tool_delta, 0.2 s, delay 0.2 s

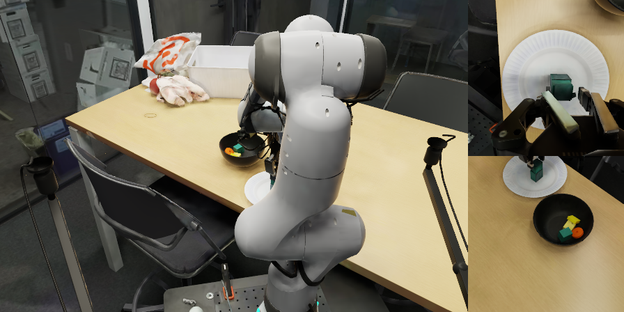R 136 763 988, 0 100 2, 55 -2 83, 49. Camera 842, 0 57 82, 100 1 0

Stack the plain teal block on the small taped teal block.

R539520462500499476501
